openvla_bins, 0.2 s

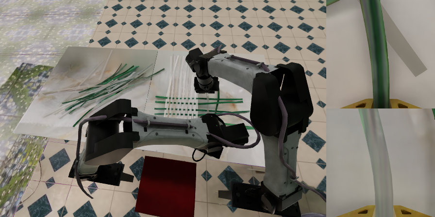R 209 -85 702, 34 23 91, 93 3 -35, 10. L 173 150 595, 22 32 92, 87 36 -33, 9. Camera 619, -7 -48 -88

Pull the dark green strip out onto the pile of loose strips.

128 128 128 128 128 128 10 128 128 128 129 128 129 5
